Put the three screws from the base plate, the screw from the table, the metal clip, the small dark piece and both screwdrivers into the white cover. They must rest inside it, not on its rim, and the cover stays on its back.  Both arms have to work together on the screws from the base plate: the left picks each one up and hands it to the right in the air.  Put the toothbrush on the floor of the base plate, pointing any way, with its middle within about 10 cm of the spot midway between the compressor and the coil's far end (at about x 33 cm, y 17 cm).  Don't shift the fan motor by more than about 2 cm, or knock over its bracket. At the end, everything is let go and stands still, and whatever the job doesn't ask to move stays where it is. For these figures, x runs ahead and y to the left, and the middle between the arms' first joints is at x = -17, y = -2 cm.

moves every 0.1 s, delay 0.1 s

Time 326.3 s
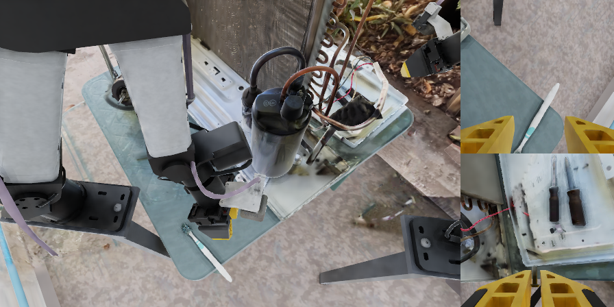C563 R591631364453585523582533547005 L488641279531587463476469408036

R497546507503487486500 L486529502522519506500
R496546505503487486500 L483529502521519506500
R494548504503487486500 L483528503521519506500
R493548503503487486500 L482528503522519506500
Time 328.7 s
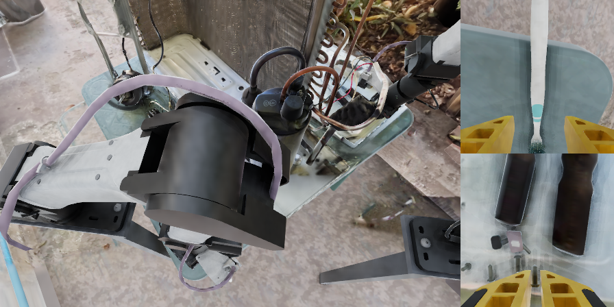C563 R588674368476595522571502570005 L470671274499600496430497429036

R500502500500500500515 L502501505503500499500
R500500500500500500507 L500500503
L500500501
hold
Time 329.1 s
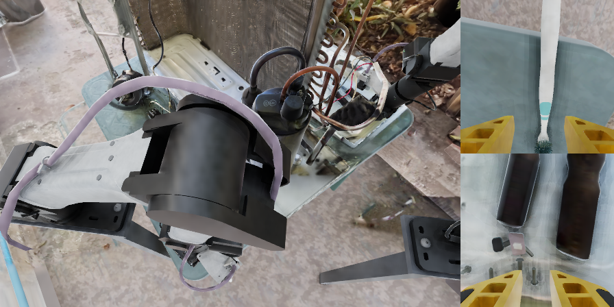C563 R588674368476595522571502570019 L470671275500600499430500429036

hold
L499503500
L499506500
L500507500
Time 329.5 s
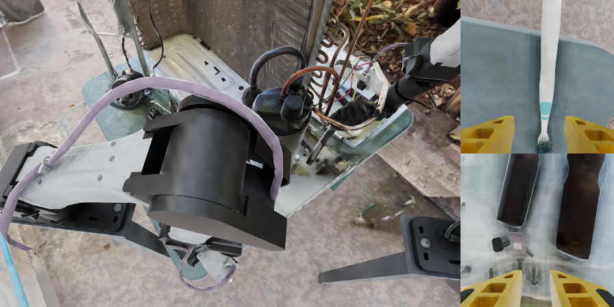C563 R588674368476595522571502570019 L470672275500600499430500429036

L501504499
L502502499
L502501499
hold
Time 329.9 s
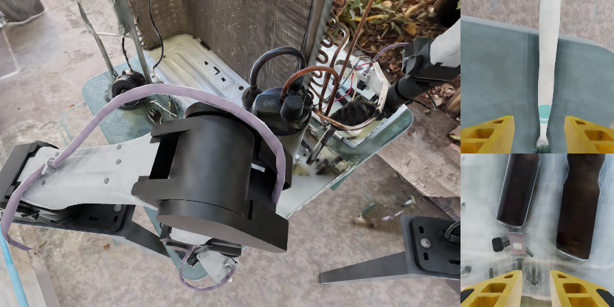C563 R588674368476595522571502570019 L470673275500600499429499429036

hold
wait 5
L502503494500502500500
L503506490500503500500
L502506490500503501500
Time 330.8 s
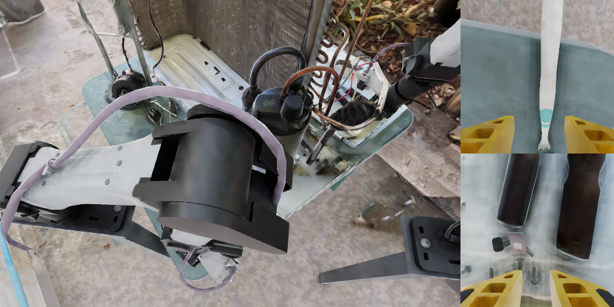C563 R588674368476595522571502570019 L471674274501600499428500430036

L499507494
L497508497
L495509498
L494509499
